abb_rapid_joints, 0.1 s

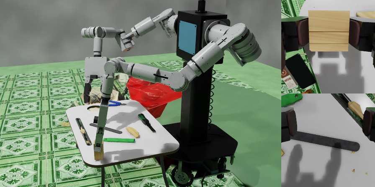R joints -33 73 -145 70 -119 78 -9, 625 -150 192, 18 35 -92, 74 -67 -11, 101. L joints -138 -100 132 -55 -21 88 -21, 689 198 74, 17 -6 -98, -35 -94 0, 51. Camera 982 1680 921, -32 -88 -34, -94 34 0
T_ROB_R: MoveAbsJ [-32.6,72.7,-145.3,69.9,-118.5,77.7,-8.8], vmax, fine, tool0;
T_ROB_R: g_MoveTo 101.0;
T_ROB_L: MoveAbsJ [-137.9,-100.1,131.9,-55.0,-21.1,88.1,-21.4], vmax, fine, tool0;
T_ROB_L: g_MoveTo 51.4;

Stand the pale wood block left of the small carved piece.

T_ROB_R: g_MoveTo 100.7;
T_ROB_L: MoveAbsJ [-138.2,-99.4,133.9,-54.5,-22.7,87.1,-22.9], vmax, fine, tool0;
T_ROB_L: g_MoveTo 83.7;
